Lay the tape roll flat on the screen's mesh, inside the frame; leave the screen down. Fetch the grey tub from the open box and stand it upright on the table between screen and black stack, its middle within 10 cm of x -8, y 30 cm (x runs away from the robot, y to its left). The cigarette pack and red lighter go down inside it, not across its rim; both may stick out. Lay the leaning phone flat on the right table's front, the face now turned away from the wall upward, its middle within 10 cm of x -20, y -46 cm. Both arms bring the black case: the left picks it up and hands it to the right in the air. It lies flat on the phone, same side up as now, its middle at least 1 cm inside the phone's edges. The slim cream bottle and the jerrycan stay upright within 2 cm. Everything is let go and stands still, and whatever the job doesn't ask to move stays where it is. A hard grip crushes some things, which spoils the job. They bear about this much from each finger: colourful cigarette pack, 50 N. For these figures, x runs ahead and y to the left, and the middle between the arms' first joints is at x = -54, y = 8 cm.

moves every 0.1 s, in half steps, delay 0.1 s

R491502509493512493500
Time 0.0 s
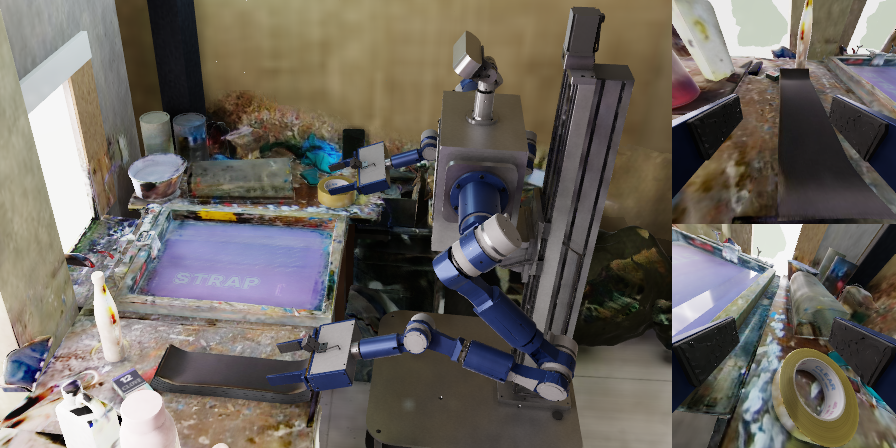C535 R493787723408538511498469595087e636771720 L466785529407535515515498599087e608772506

R482500519484526488500 L498494498
R479496521480530489495 L498494498
R479498521482530488495 L498494498
R479498521482530486495 L498496498
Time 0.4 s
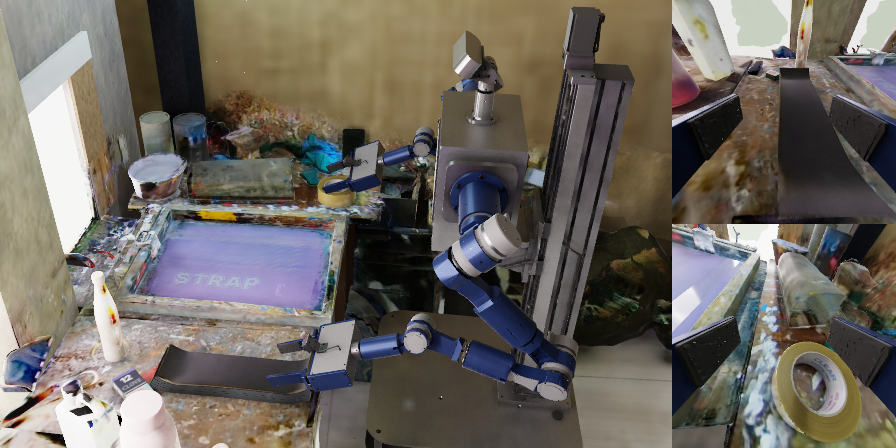C535 R490789728415548522513479597084e624778707 L466786529407535515515498599087e608772506

R477496521480530487500 L498496498
R478496519480530489495
R478496519482530488500e381504416
R482498519482530486495e382492420
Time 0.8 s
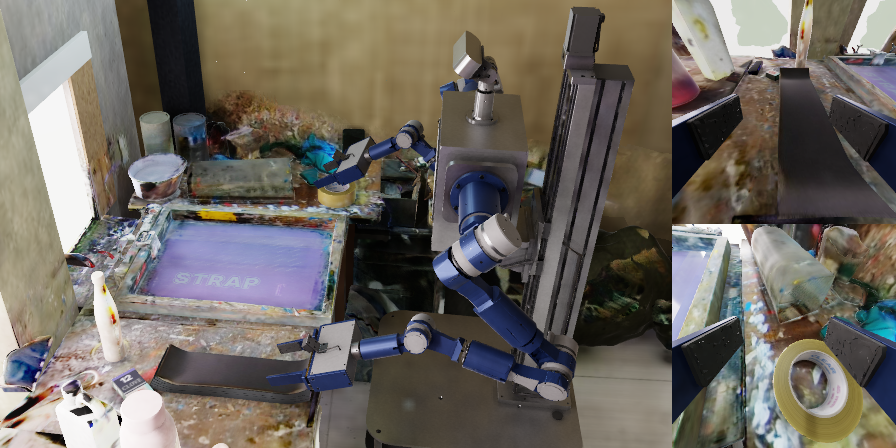C535 R486789733426559532532489594079e602783691 L466786529407535515515498599087e608772506

R484498516480530489500
R486500514480530489500
R488500512482530488500
R489500508482532488494
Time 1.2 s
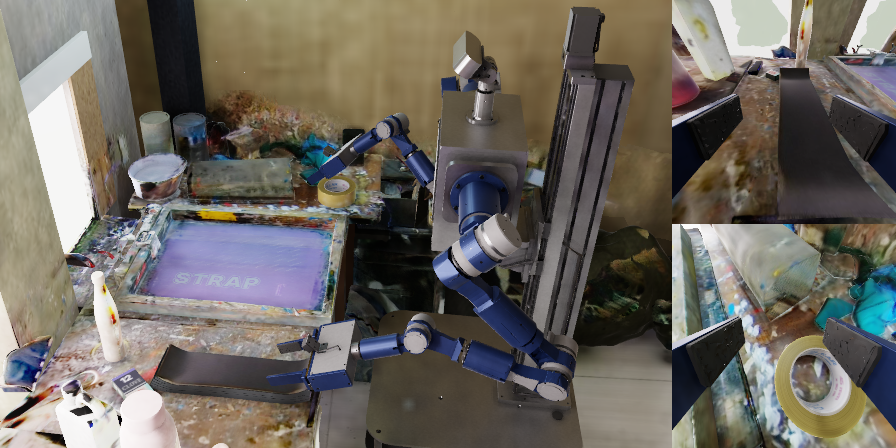C535 R483790737441571538551497586075e579780678 L466786529407535515515498599087e608772506

R493500507482532488494
R495500505482530490494
R497500505482530490500
R500502502482532490495
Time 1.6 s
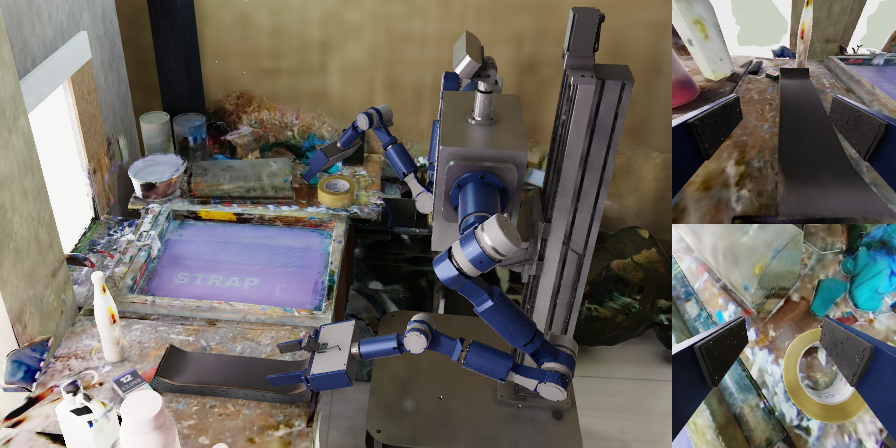C535 R482792739456580541569502572068e562772671 L466786529407535515515498599087e608772506

R502500500482532490500
R506502497482532490495
R508502497483532492500
R509502495483532492495
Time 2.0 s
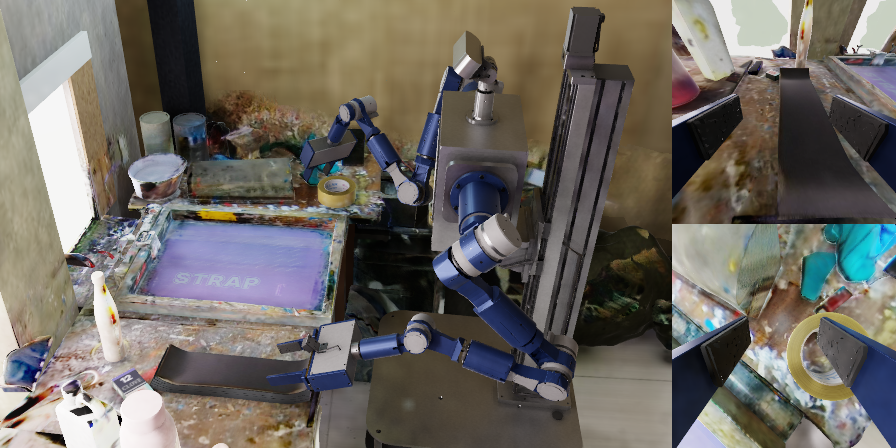C535 R483793739472588538585504553063e549764669 L466786529407535515515498599087e608772506

R509502493483532492500
R509502493485532492495
R509502495485530492495
R505500495489518495500
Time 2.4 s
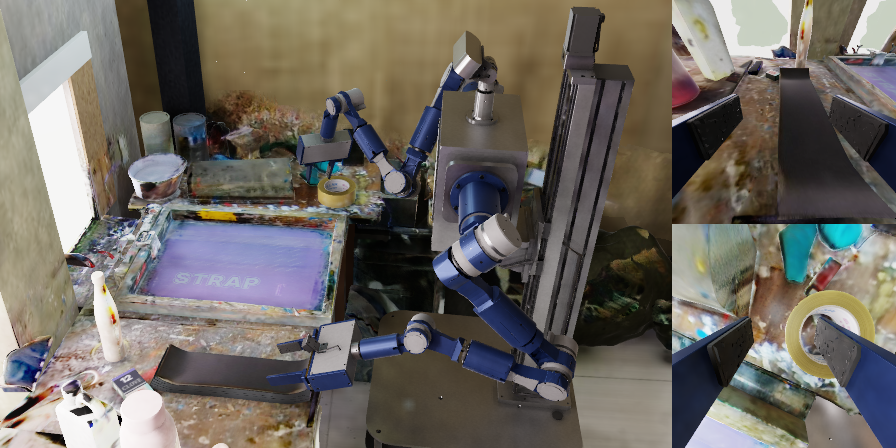C535 R485794739485593533594504533058e541758669 L466786529407535515515498599087e608772506

R505500495491520495500
R507504495487528492500
R506500497489518495500
R502498500496506499500
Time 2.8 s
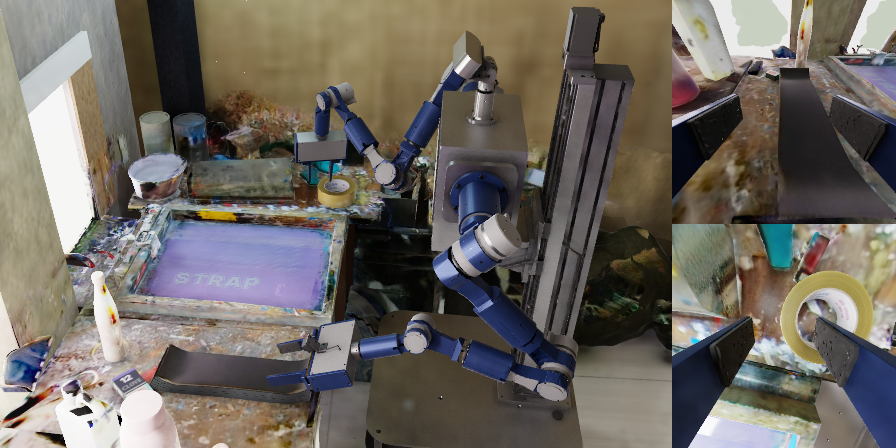C535 R486795738495596526599501515056e535753671 L466786529407535515515498599087e608772506

hold
hold
hold
hold
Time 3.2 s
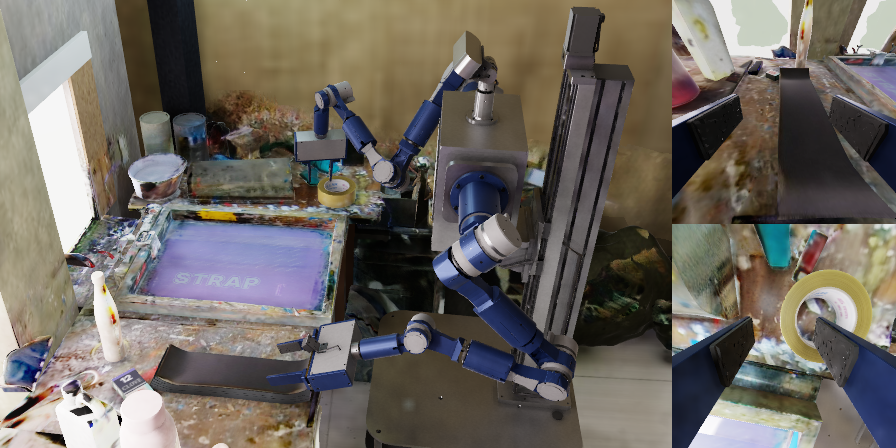C535 R487795738496597525599500514056e533752672 L466786529407535515515498599087e608772506

R504526501
R507548505
R508540503
R503532506
R499532508
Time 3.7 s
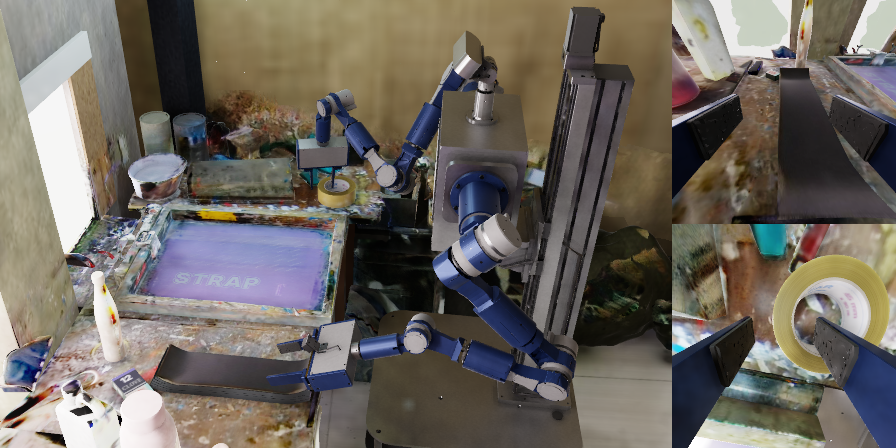C535 R488802739496597525599500513056e536755672 L466786529407535515515498599087e608772506

R501528508
R501522504
R499518504
R498514502
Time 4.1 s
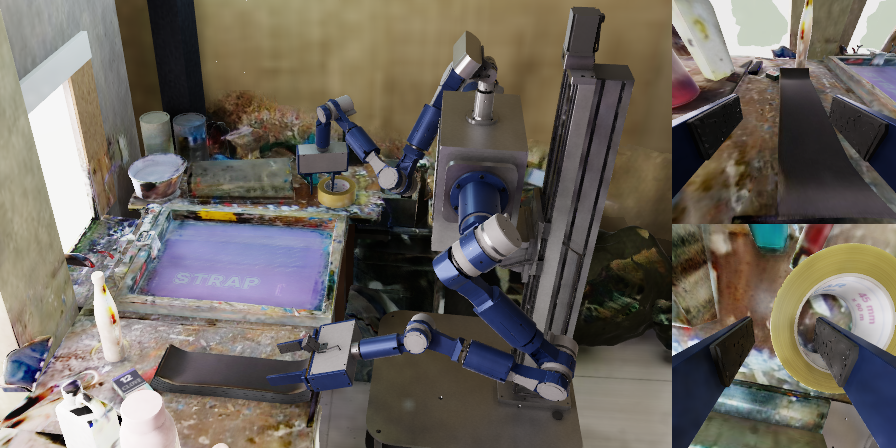C535 R488808740496597525599500513056e538757673 L466786529407535515515498599087e608772506

R500512502
R500510502
R501510504
R500510502
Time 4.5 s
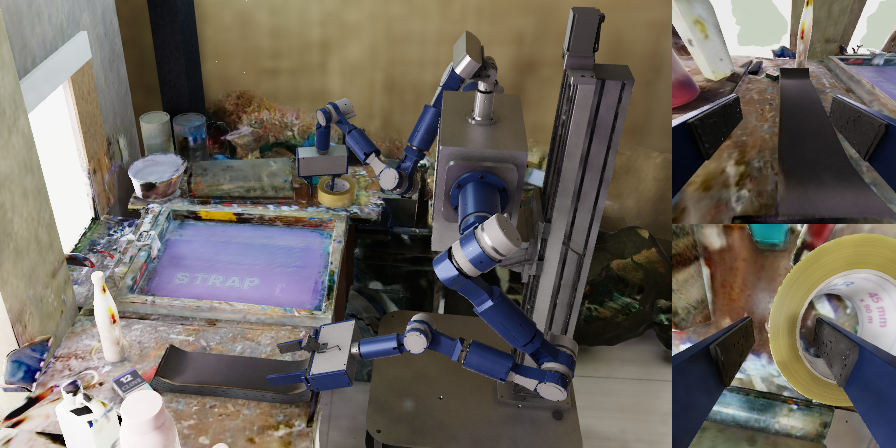C535 R488810741496597525599500513056e538758673 L466786529407535515515498599087e608772506

R500508502
R498506502
hold
hold
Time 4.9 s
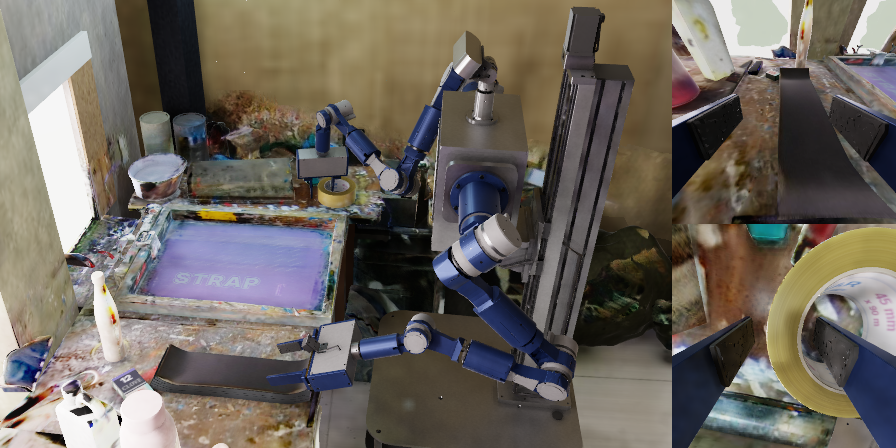C535 R488812741496597525599500513056e539759674 L466786529407535515515498599087e608772506

hold
hold
R500500498500500500460
R500500500500500500460
R500500500500500500478
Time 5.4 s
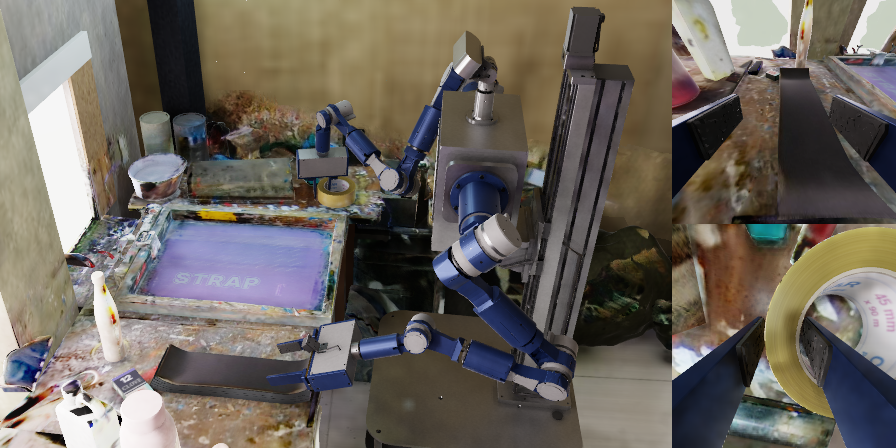C535 R488812741497597525599500513034e539759674 L466786529407535515515498599087e608772506

R500500500500500500486
R500500500500500500486
R500500500500500500486
R499462496
R499424492
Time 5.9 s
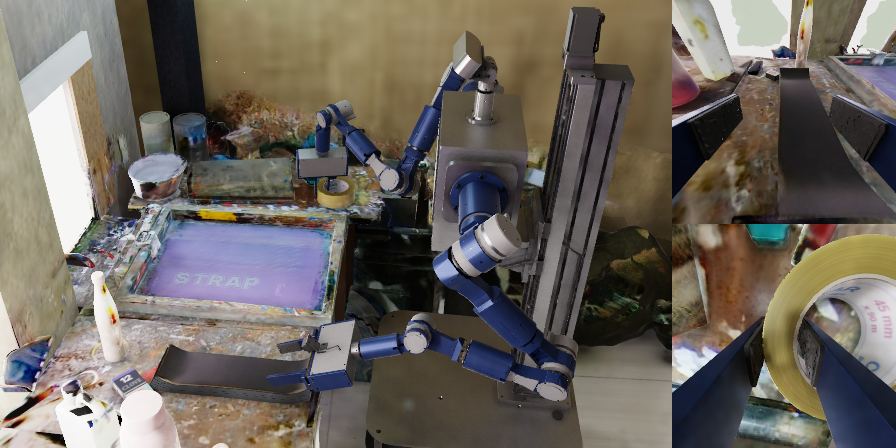C535 R488812741496597525599501513028e539759674 L466786529407535515515498599087e608772506

R497408490
R497408490
R497446496
R498486500
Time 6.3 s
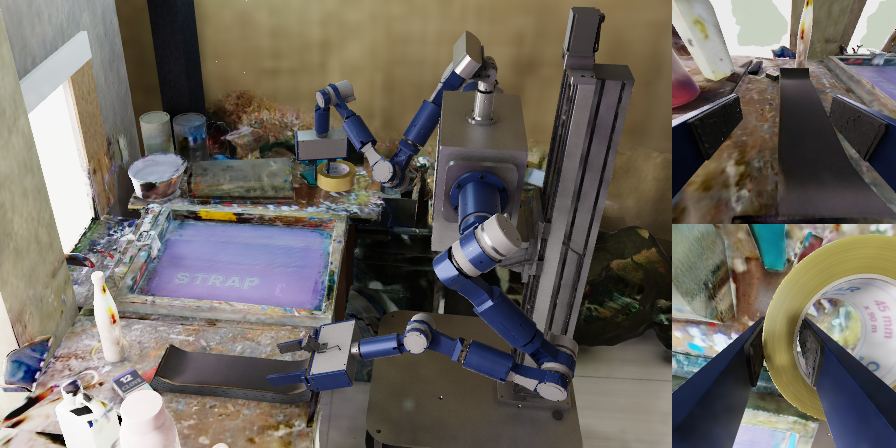C535 R488794739497597525599500513028e533752674 L466786529407535515515498599087e608772506

hold
hold
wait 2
R490500473500492500490
R482500446500482500490
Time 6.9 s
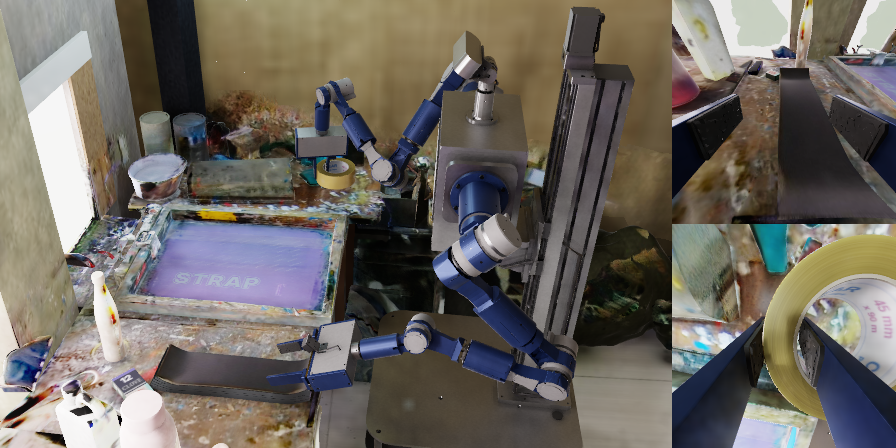C535 R487793738496597525599500514028e533752673 L466786529407535515515498599087e608772506

R479500436500480500490
R479500436500480500490
R479500436500480500490
R479502436500480500490
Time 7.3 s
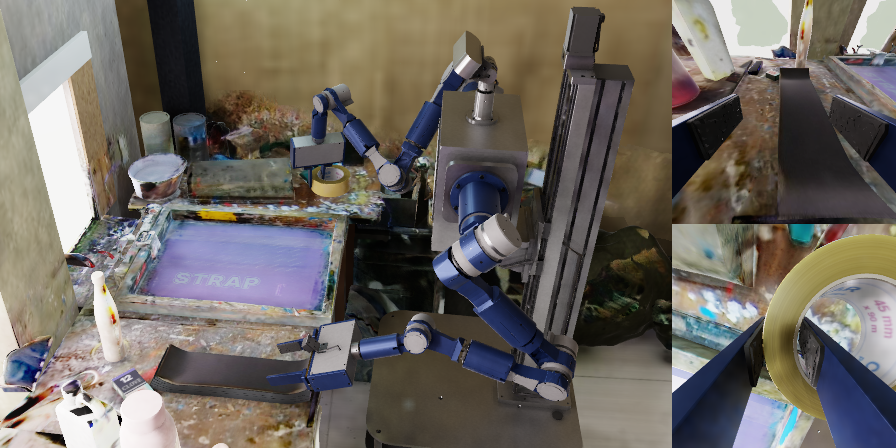C535 R483793726493597524596500528028e537751666 L466786529407535515515498599087e608772506

R479502436500480500490
R479500436500480500490
R479500436500480500490
R479502436500480500490
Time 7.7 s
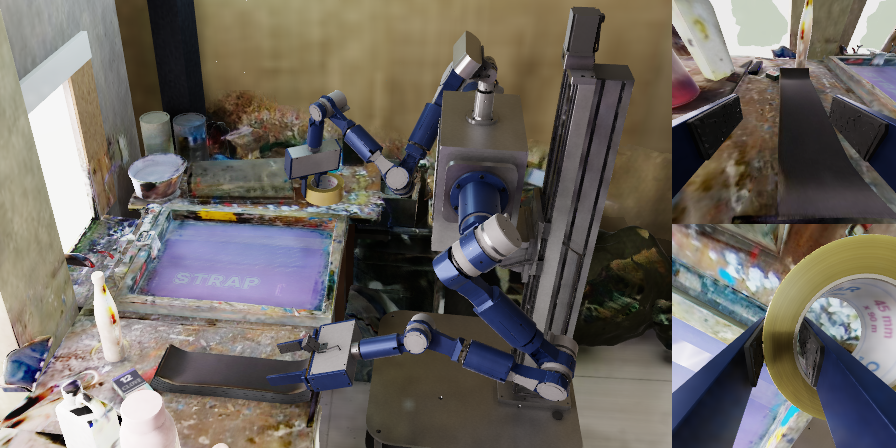C535 R478794712490597523591500541028e540750660 L466786529407535515515498599087e608772506

R479502436500480500490
R479500436500480500490
R479500436500480500490
R479500438500480500490
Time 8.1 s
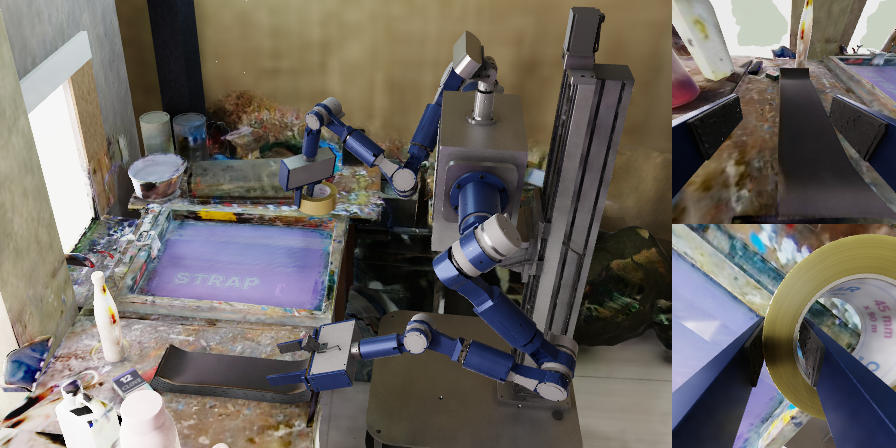C535 R474794699486597521584500554028e543749656 L466786529407535515515498599087e608772506

R479500438500480500490
R479500436500480500490
R479500436500480500490
R479500436500480500490
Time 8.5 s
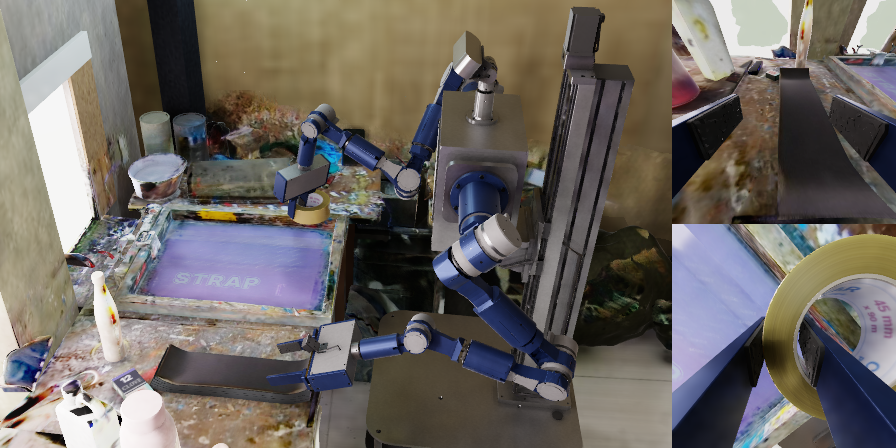C535 R469794686484597519575500566028e545747653 L466786529407535515515498599087e608772506

R479502438500480500490
R479504440500482500490
R480514446500484500490
R483522452500486500490
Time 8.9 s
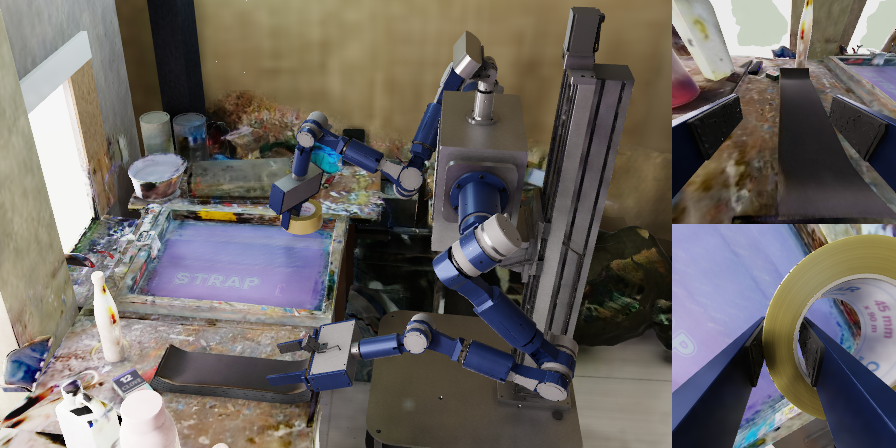C535 R465795673482597517565499576028e546745651 L466786529407535515515498599087e608772506

R489532467500492500490
R493538479
R496534484
R496526488
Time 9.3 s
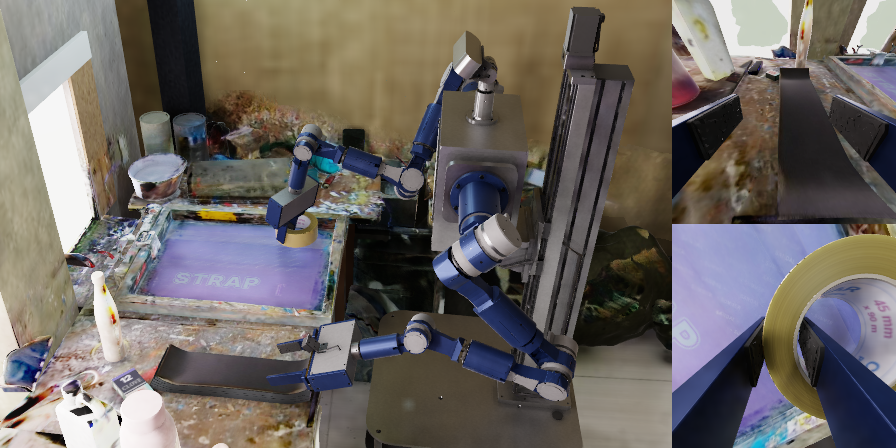C535 R463802666481597516561499579028e546746651 L466786529407535515515498599087e608772506

R497522492
R497520494
R499516496
R500512498
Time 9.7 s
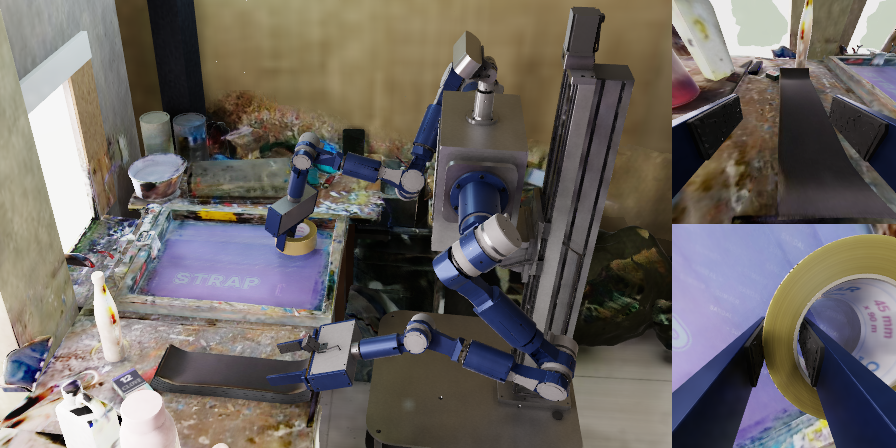C535 R462806665481597516561499579028e547747651 L466786529407535515515498599087e608772506

R500510498
R499510496
R499510496
R500510498
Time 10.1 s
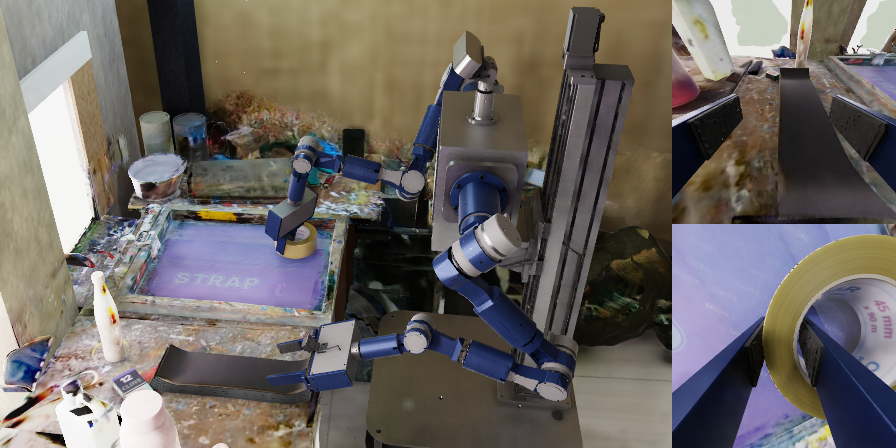C535 R462809664481597516561499579028e547747652 L466786529407535515515498599087e608772506

R498506498
R498502498
R500500500
R500500500500498502524
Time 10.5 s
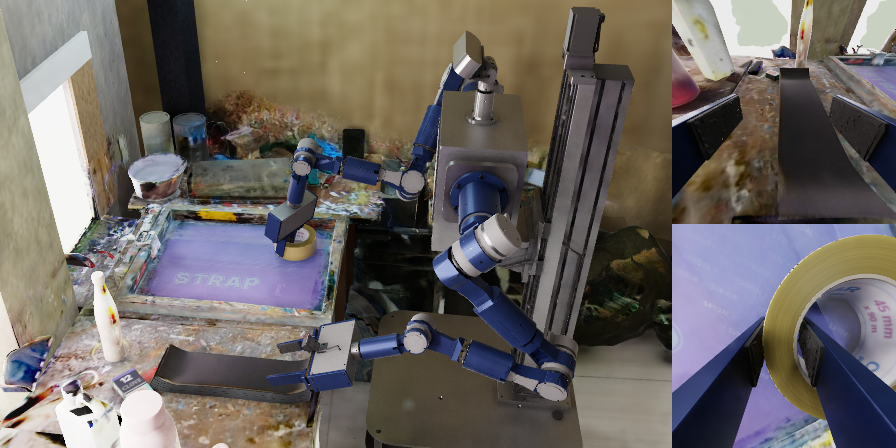C535 R462810664481597516561499579028e547748652 L466786529407535515515498599087e608772506

R500500500498498500524
R500502500498500500511
hold
hold
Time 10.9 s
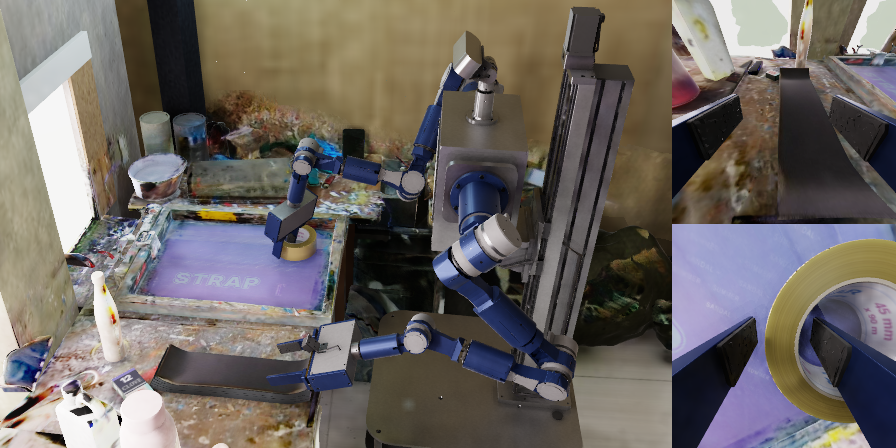C535 R461810664480597515561500580050e547747652 L466786529407535515515498599087e608772506

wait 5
R500454500
R502410500
R510420513500506500500
R520450529502514500500
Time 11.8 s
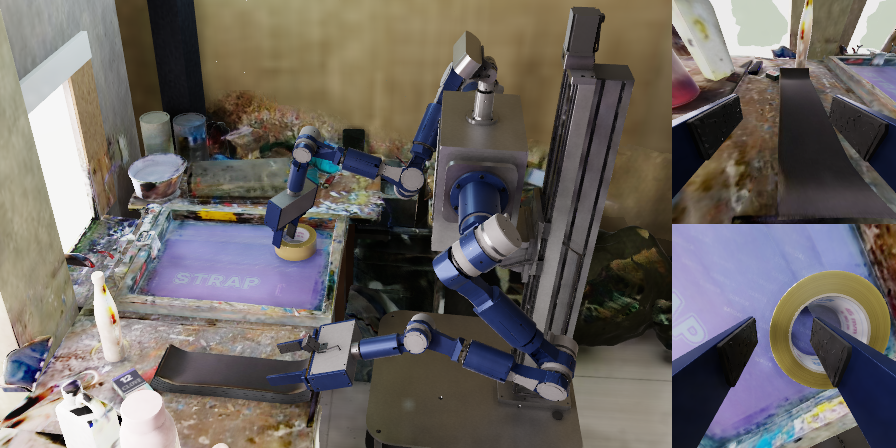C535 R462799664480597515561501579050e546745650 L466786529407535515515498599087e608772506

R530478542502518500500
R538494551500522500500
R540500553500524500500
R540500553500524500500
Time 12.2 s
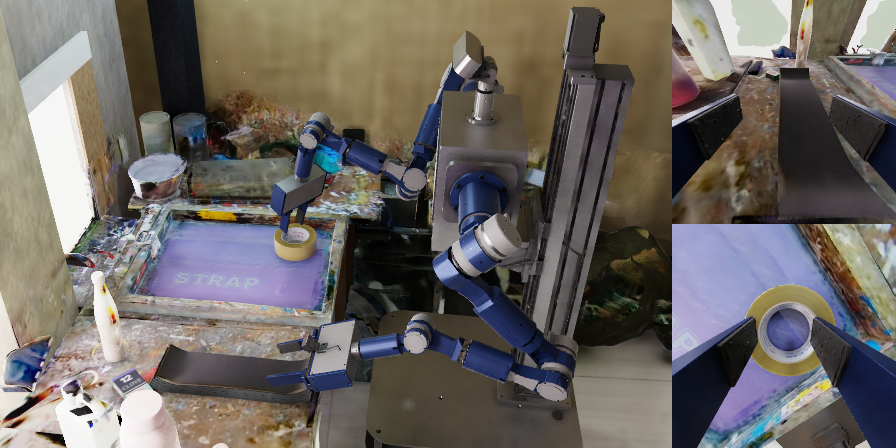C535 R467794672482597518570500571050e547745649 L466786529407535515515498599087e608772506

R540502555500522500500
R523502531502514500500e506522513 Le500500502
R523502531502514500500
R533500546500518500500
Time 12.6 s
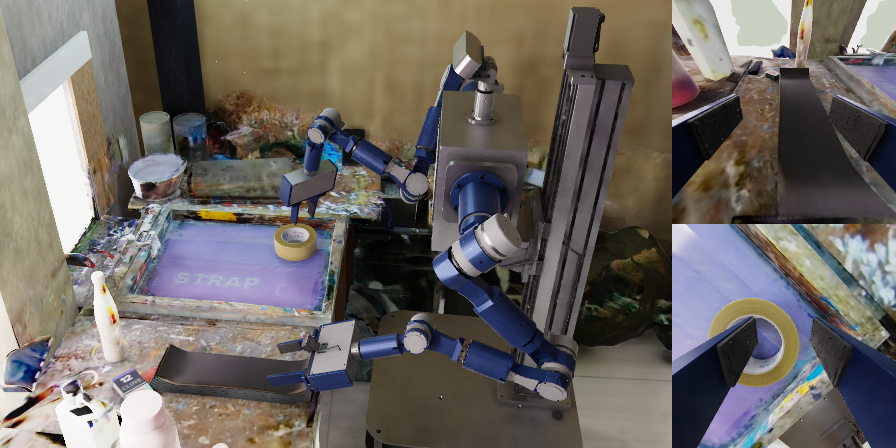C535 R475794683485596521581500559050e550749651 L466786529407535515515498599087e608772506

R525500533500514500500e504516512 Le500500500
R525502531500514500500
R533502546500520500500
R538500555502524500500
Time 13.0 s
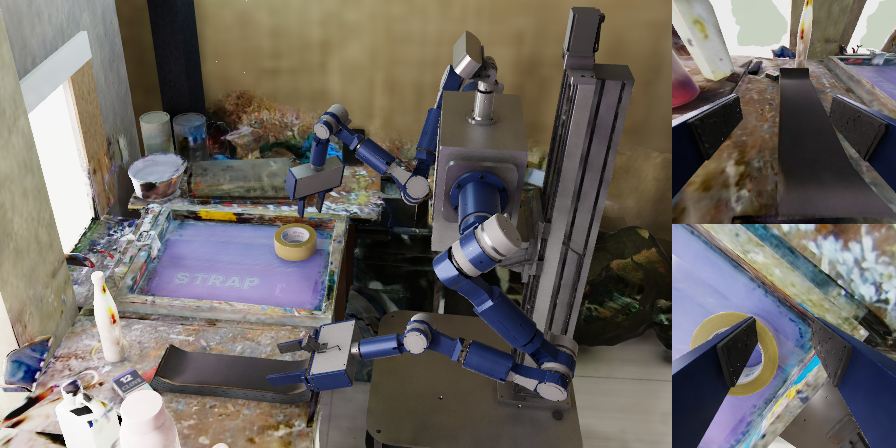C535 R481794690487596523587500549050e551752653 L466786529407535515515498599087e608772506

R540500555502524500500
R540502555500522500500
R540502553500522500500
R540502553502524500500
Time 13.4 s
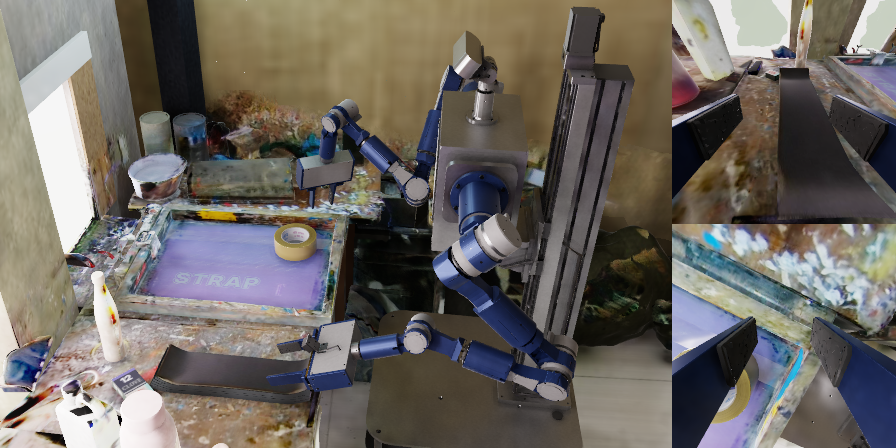C535 R489794702491596525594500533050e551754655 L466786529407535515515498599087e608772506

R540500555502524500500
R540500555500524500500
R540500553500524500500
R538500553502524500500
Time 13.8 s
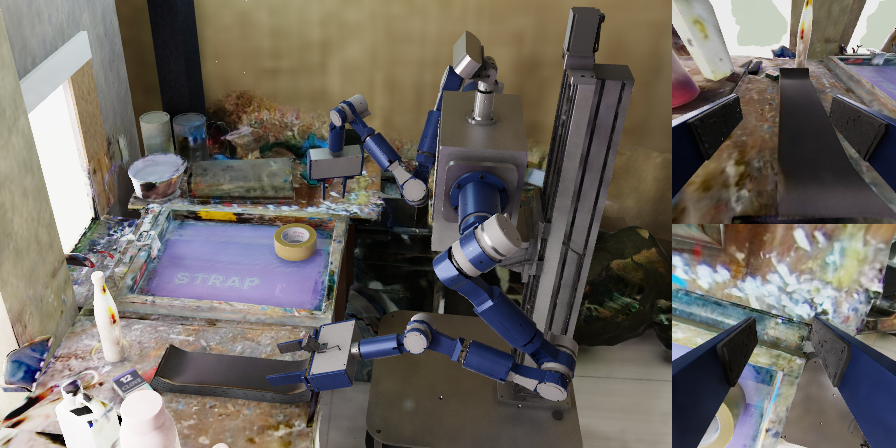C535 R497794712495596527598500518050e551756657 L466786529407535515515498599087e608772506

R540502555502524500500
R540502555500522502500
R540502553500522502500
R542504551500524500500
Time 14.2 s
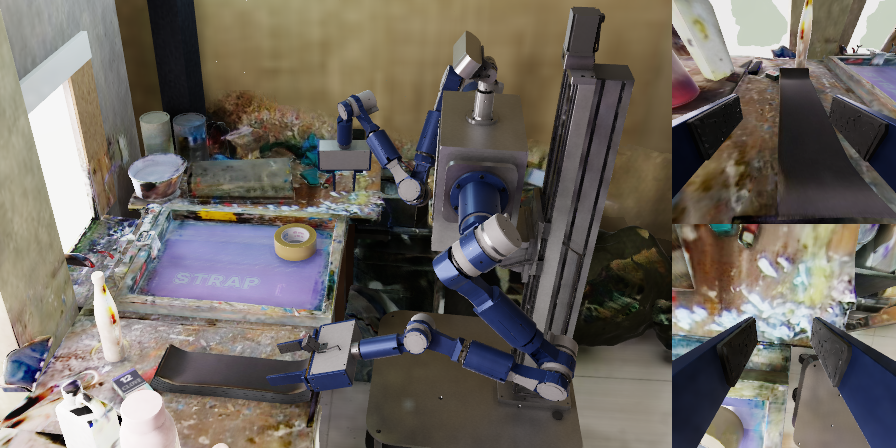C535 R506795725500596528600500499050e549759661 L466786529407535515515498599087e608772506

R543508548502524500500
R541508549502522500500
R543510546500522500500
R545512546500522500500
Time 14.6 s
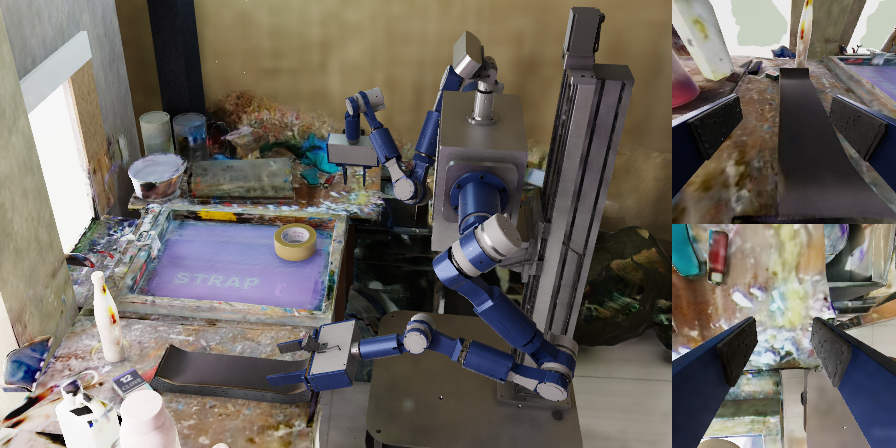C535 R514796734504596529599500484050e547761665 L466786529407535515515498599087e608772506

R547514544502522500496
R546516542502522500500
R548520540500522500495
R548522540500522500500
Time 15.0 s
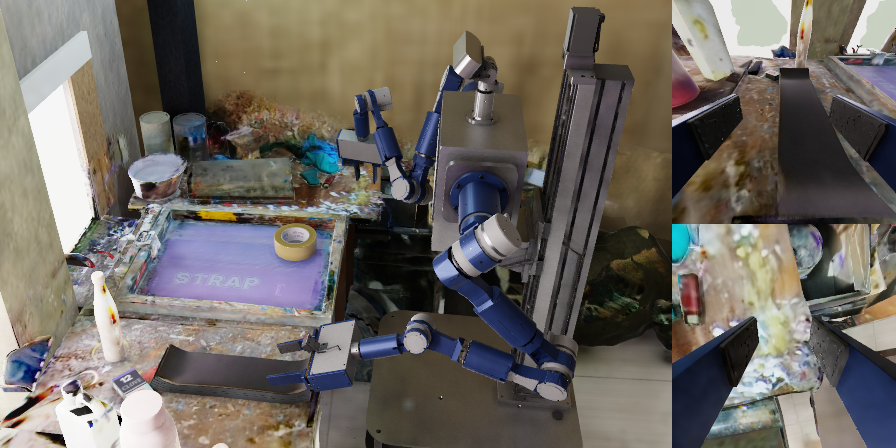C535 R525799744509596528594501467047e547765671 L466786529407535515515498599087e608772506

R550524539502522500495
R550524537502520498500
R547522534500518498500
R538518527500516500500
